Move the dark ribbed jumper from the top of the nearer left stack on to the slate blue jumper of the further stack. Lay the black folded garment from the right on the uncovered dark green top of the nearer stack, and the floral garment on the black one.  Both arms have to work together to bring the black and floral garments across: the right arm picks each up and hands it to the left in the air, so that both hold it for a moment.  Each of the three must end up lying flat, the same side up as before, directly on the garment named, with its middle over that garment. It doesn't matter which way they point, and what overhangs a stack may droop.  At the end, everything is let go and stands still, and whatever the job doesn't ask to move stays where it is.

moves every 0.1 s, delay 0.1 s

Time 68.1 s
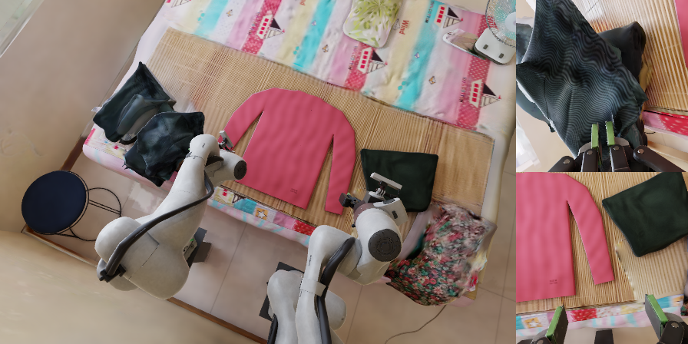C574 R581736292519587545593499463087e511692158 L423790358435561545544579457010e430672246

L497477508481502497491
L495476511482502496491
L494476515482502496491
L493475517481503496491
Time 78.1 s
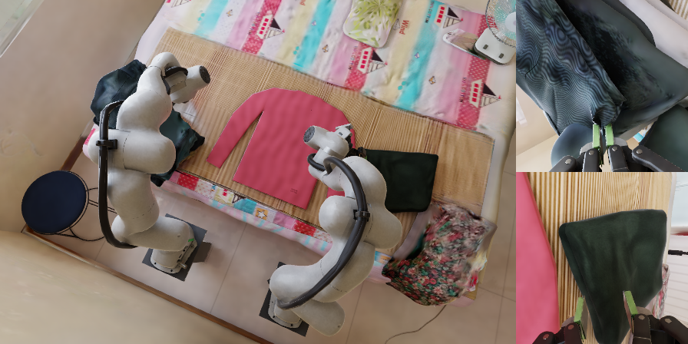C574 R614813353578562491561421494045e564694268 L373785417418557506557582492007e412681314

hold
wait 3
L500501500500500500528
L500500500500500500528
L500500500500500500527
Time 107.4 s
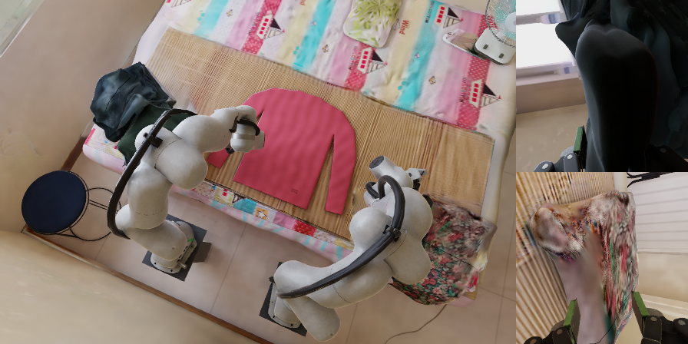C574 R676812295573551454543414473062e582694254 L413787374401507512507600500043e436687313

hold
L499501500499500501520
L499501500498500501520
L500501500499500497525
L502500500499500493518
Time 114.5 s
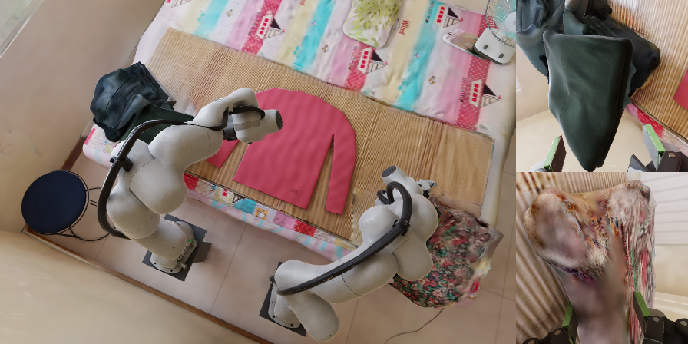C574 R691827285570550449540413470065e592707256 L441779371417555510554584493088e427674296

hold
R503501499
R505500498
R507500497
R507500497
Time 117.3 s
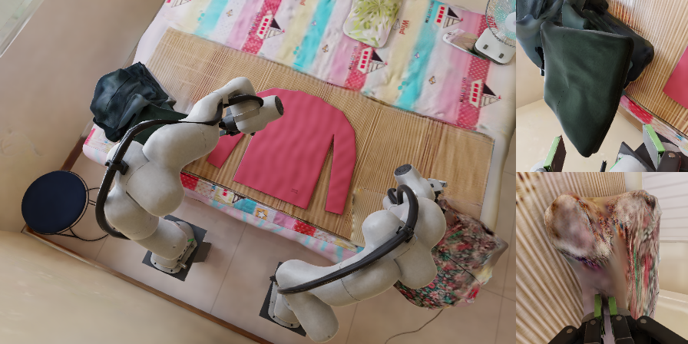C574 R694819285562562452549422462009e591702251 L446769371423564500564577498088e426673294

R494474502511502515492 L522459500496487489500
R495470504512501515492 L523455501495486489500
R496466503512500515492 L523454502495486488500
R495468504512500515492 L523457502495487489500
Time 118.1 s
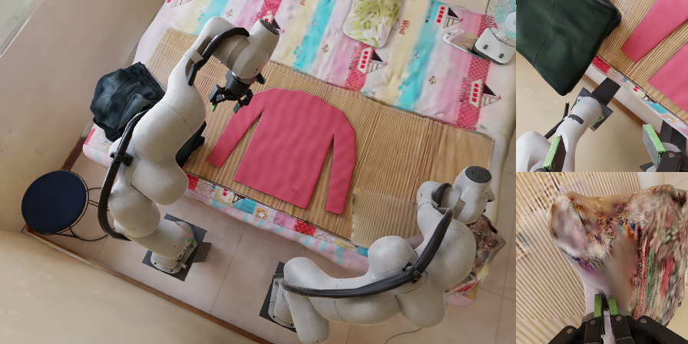C574 R691792287527594478572465440009e586686232 L464734372456584469583551521088e426676301

R493460507509501511492 L520481504496488490500
R493464509508501507492 L518485504497490491500
R493472510506501505492 L515489503497492493500
R492471511506503503492 L514492503497492493500
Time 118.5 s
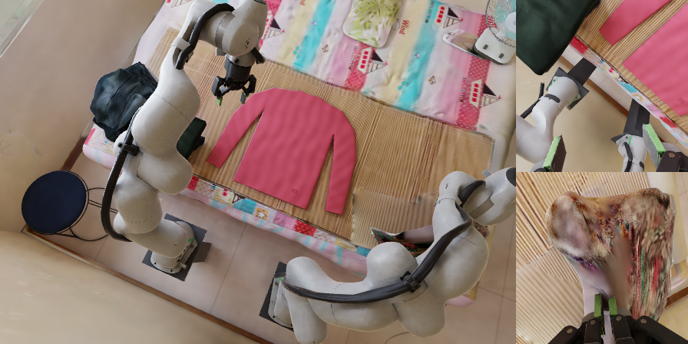C574 R689778289515598490574482435009e584684229 L471727374473587460585541532088e427679307

R492469513506505501492 L514495504497491493500
R491467517507505499492 L515496503497491492500
R488469517506506499492 L514496504498491492500
R490470516506506499492 L514497504498491492500
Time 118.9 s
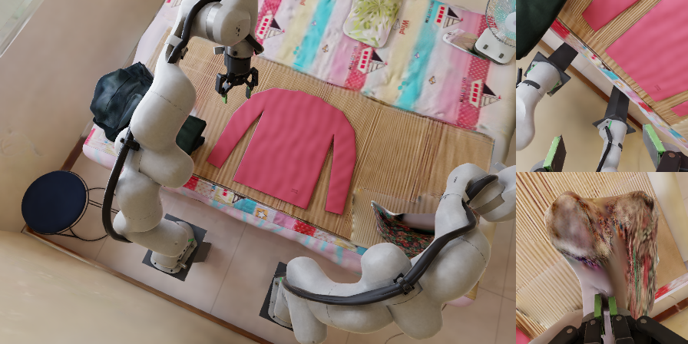C574 R685764296513599500569490429009e579680228 L477724376490588454585532543088e426681311

R490471517505506499492 L514498504497491492500
R493480511503504499492 L509499502498495495500
R493480511503504499492 L509500502498495495500
R493476513505505499492 L513499502498493494500
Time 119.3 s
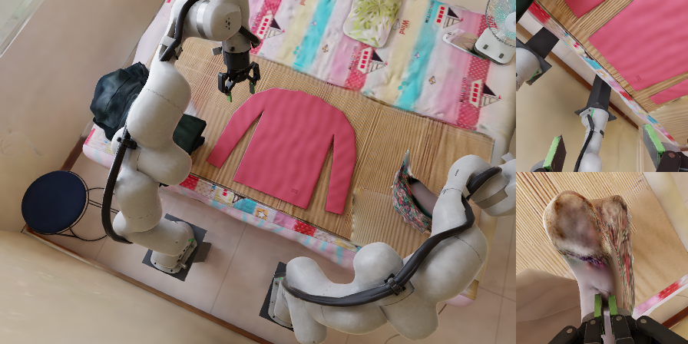C574 R682754302515599506563495423009e574677229 L482723377504587451582525551088e424681312

R491467518506506498492 L514498504498491492500
R493478511503504499492 L507499503499495495500
R493482510503504499492 L509499501498495495500
R494478514505505499492 L513499502498493494500
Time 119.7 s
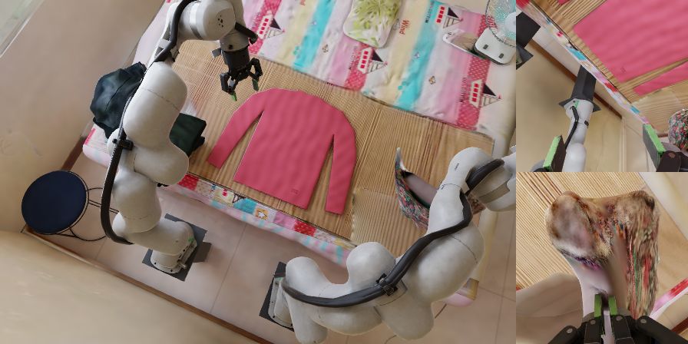C574 R679744308518598511558498419009e571675229 L486722379515585450579519558088e423681312

R491466519506506498492 L514499504497491492500
R491477511503504499492 L507499502498494495500
R491483510503504499492 L509498501498494495500
R489481514505506498492 L513498503498492493500
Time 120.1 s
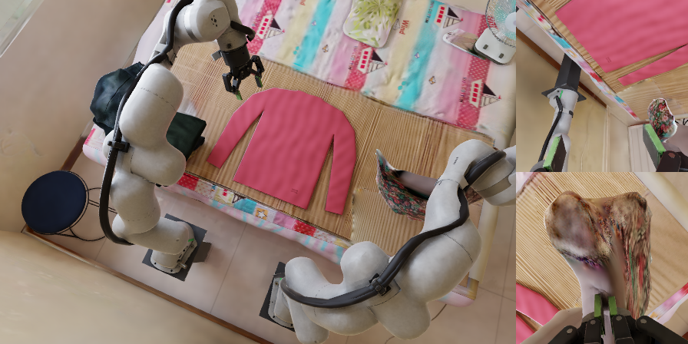C574 R676734314521596516551503414009e567673229 L491721380529582450574514566088e420679310

R485472517505506497492 L514499504498491492500
R478475515504506498492 L515504500498491492500
R477482514504507498492 L520508495497490491500
R480486512503506498492 L518510494497491492500
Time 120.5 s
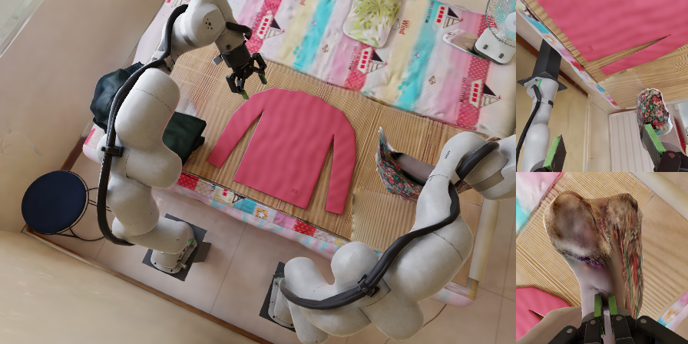C574 R669725321525594521543509410009e561671229 L497721382544576452566508574088e418677307

R475488511502505497492 L517516491498492492500
R472491510501506498492 L521520487498492492500
R470493511501506498492 L522523484498491492500
R468494509501506498492 L513513490499495496500
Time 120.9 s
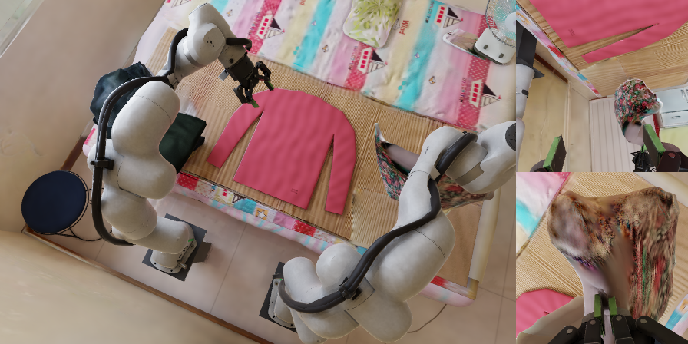C574 R660721325529593522537511408009e553669229 L504727379557569456558504581088e417673300

R470497507500506497492 L502502498
R466500507500505497492 L499498502
R478499505500503498492
R480498503500504498492
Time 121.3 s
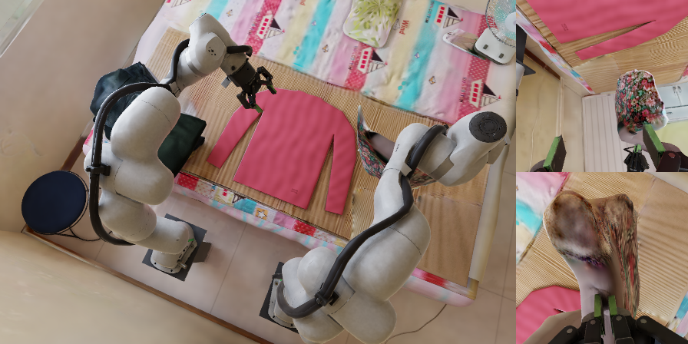C574 R646719330533592520529511405009e543667227 L507730376561567458554503584088e416671296

R476499506500505498492
R464499509499505497492
R476498505499504498492
R481498503499504498492
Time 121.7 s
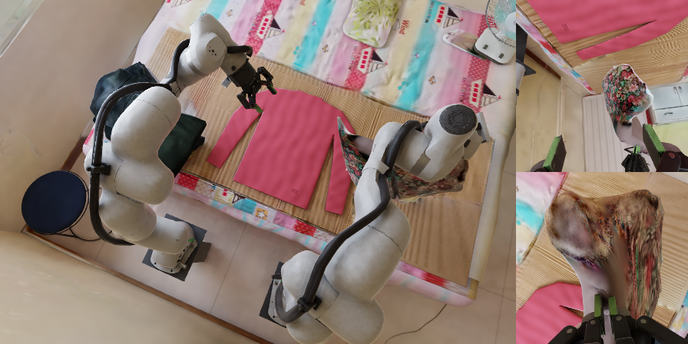C574 R633719333537591518523510403009e535666226 L507730376561567458555503584088e416671297

R477499506500505498492
R463498510500506497492
R475498504499504498492
R481499502499503498492
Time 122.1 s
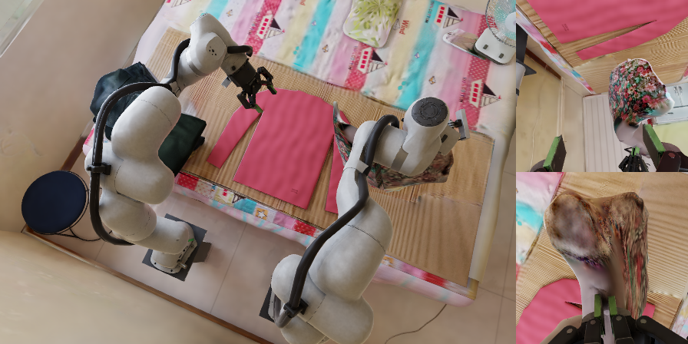C574 R623719336539590517517511402009e530666225 L507730376561567458555503584088e416672297

R478499505500505498492
R464498509500506497492
R475497504499504498492
R481498503499504498492
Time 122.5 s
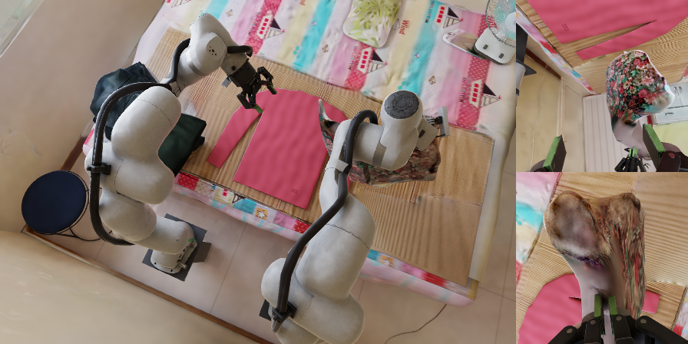C574 R610718338542589514510511401009e524666224 L507730376561567458555503584088e416672297

R478499506499505498492
R464498510499505497492
R476497505500504498492
R482497503500504498492
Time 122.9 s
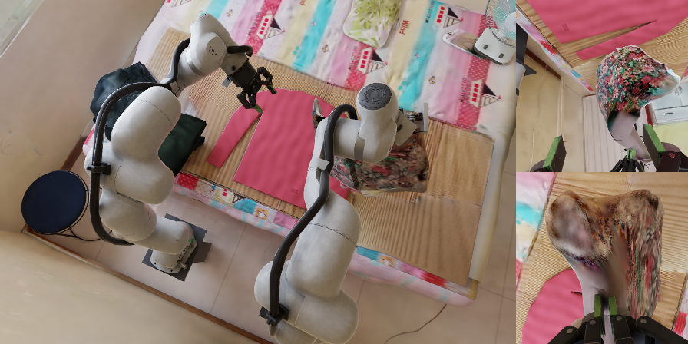C574 R600718341545589511505510401009e521667224 L507730376561567458555503584088e416672297

R477499506499505498492
R464498509499506497492
R477497506499504498492
R482497504500503498492
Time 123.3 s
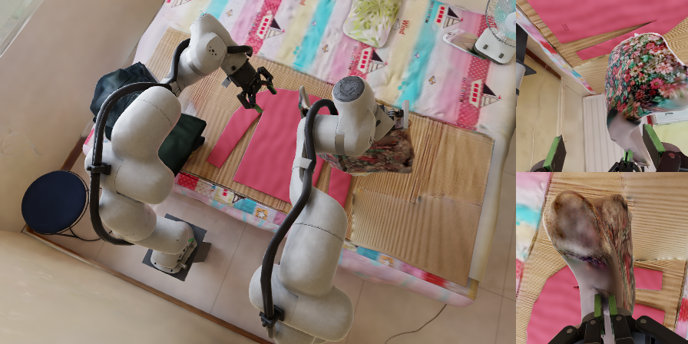C574 R587718344547588508498510401009e519667224 L507730376561567458555503584088e416672297

R477498506500505498492
R463498509499506497492
R477497506499504498492
R483497507500504498492
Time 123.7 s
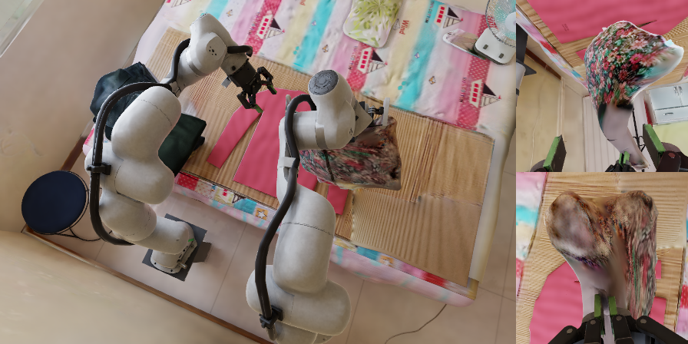C574 R576718346550587505491511401009e518668225 L507730376561567458555503584088e416672297

R478498508500505498492
R463498510500506497492
R478495505500504498492
R484496505499503498492
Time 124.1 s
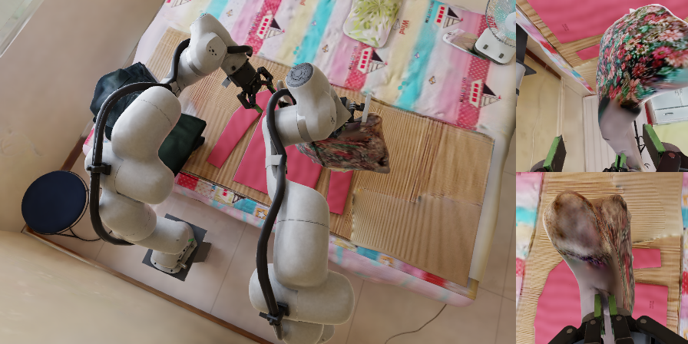C574 R564717349552586502485512402009e520668228 L507730376561567458555503584088e416672297

R478498508499505498492
R466497509500506498492
R478495506500504499492
R488496505500503498492
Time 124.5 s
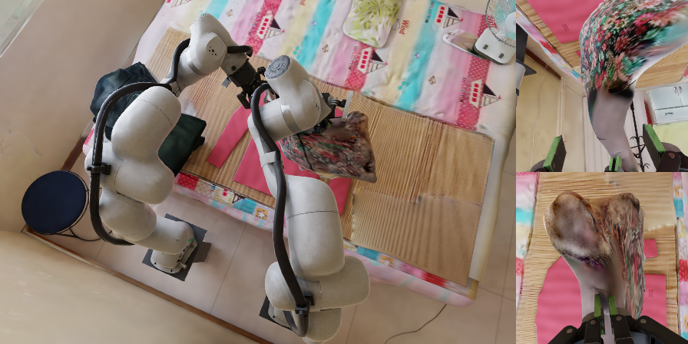C574 R554717351553585498479511403009e530668234 L507730376561567458555503584088e416672297

R486498506500503498492
R482496505501503498492
R489493503501503498492
R494495502
